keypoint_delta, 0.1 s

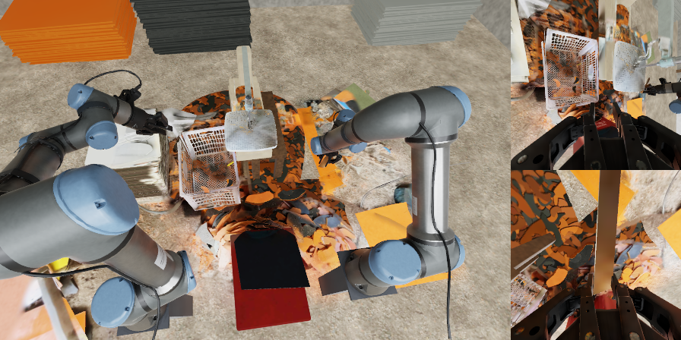R 354 1097 682, -12 98 -17, 84 1 -54, 30. L -347 739 610, 48 83 29, 84 -53 12, 31. Camera 934, 0 86 50, 100 0 0

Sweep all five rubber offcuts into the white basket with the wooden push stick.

R587561491523501487471500517 L500500500504498501496503500
